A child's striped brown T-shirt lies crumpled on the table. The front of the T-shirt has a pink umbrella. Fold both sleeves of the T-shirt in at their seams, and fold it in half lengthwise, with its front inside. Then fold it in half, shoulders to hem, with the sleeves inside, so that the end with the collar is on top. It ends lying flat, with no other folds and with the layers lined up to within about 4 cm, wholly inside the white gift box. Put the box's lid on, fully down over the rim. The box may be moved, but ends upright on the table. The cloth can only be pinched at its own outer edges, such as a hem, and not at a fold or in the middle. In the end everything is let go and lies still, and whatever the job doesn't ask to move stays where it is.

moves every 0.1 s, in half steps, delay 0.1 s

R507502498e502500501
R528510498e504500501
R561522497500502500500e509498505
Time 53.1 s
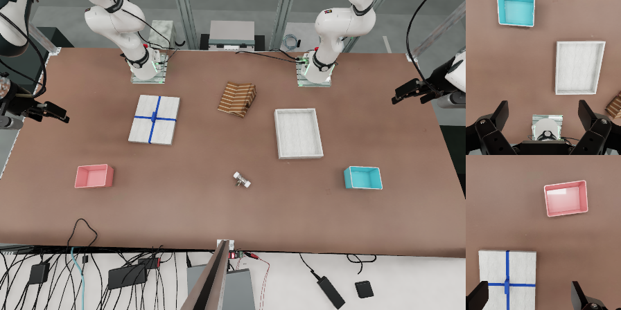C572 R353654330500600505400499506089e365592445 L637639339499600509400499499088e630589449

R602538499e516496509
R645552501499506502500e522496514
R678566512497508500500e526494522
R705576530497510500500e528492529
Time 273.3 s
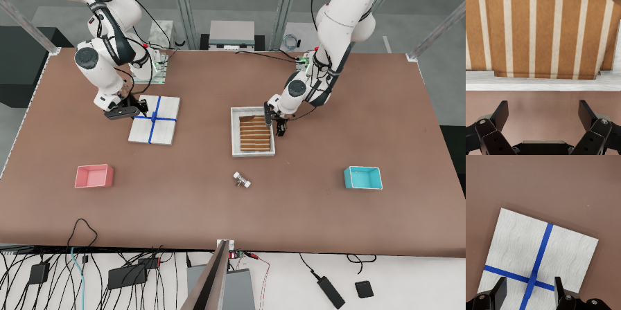C572 R391712368500600500402500478056e352590467 L561753372499600501496499600089e607598432

L517478517
L515478516
L512478513
L509480508
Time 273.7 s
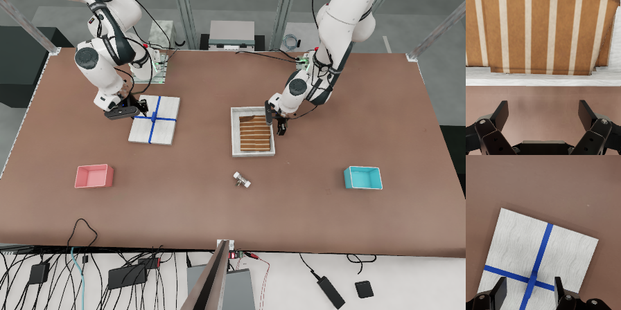C572 R391712368500600500402500478056e352590467 L563752374499600501496498600089e608597433

L506486505
L503496500
hold
L497506497
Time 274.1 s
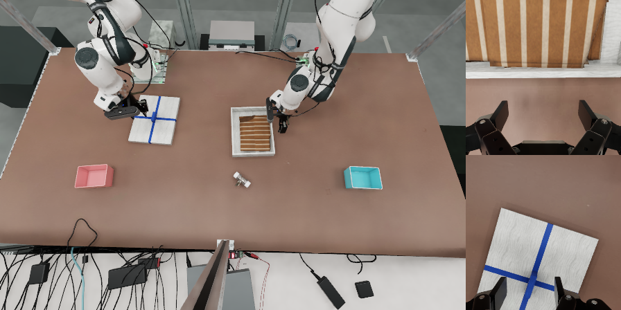C572 R391712368500600500402500478056e352590467 L564749375500600501498499600089e610595437

L497508497
L497508497
L497508497
L497508497
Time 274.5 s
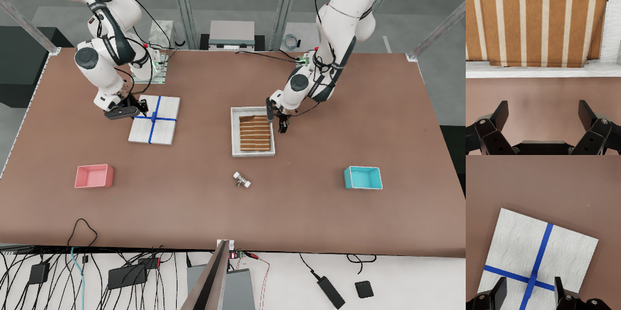C572 R391712368500600500402500478056e352590467 L564749375500600501498499600089e610595437

L497508497
L497508497
L497506497
L495506496
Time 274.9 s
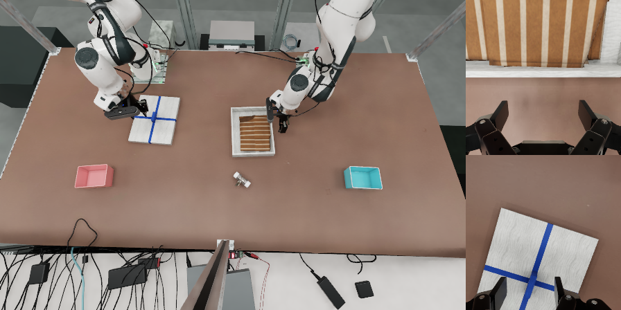C572 R391712368500600500402500478056e352590467 L564749375500600501497499600089e610595437

R498520511500504500500 L514492496
R497538524500510500500 L532476494
R497562540500516500500 L555458495
R496580550498522499500 L579440497
